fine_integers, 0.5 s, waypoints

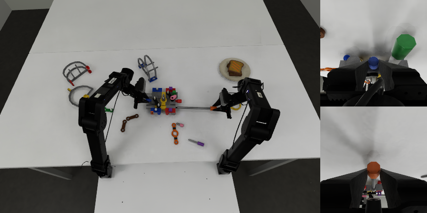R 296 -280 35, 5 65 -76, -100 7 -1, 22. L 361 85 35, -5 -64 -77, 100 -8 0, 20. Camera -170 9 908, 49 0 -87, -3 -100 -2
29562,-27952,3514,-17389,18555,6401,2183,36102,8503,3452,19030,17496,-6874,2004

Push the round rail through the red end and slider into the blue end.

30146,-19845,3594,-17334,18531,6461,0,36091,8504,3431,19042,17505,-6853,0
